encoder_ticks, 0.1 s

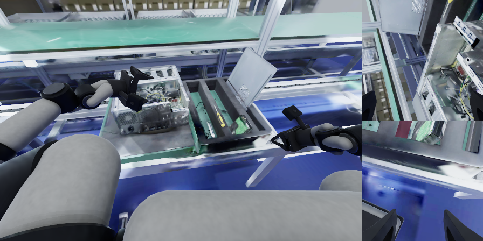R joints 35 55 49 -148 45 70 -28, 410 -317 232, 55 23 -81, 39 -92 1, 45. L joints 6 74 15 -126 -16 -35 -27, 517 184 383, 56 -72 -41, -25 32 -91, 89. Torso joints 704. Base. Camera 63 62 693, 69 0 -72, 0 -100 0
2447,2674,2606,361,2559,2848,1724,45,2116,2892,2216,616,1868,1648,1740,89,704,0,0,2048

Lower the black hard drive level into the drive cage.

2447,2674,2606,361,2559,2848,1724,45,2116,2892,2216,616,1868,1649,1740,89,704,8,6,2043
